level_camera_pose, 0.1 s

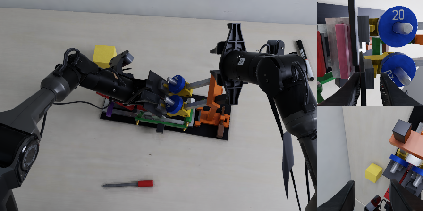R 129 662 399, -32 77 55, -1 58 -81, 39. L -20 817 381, 77 63 -4, 63 -77 -13, 24. Camera 951, 0 91 41, 100 0 0
R532666350468577555499558419039 L495704345577563496563423487024

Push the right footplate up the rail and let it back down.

R532666350468577555499558419040 L494707345577564495563423488025
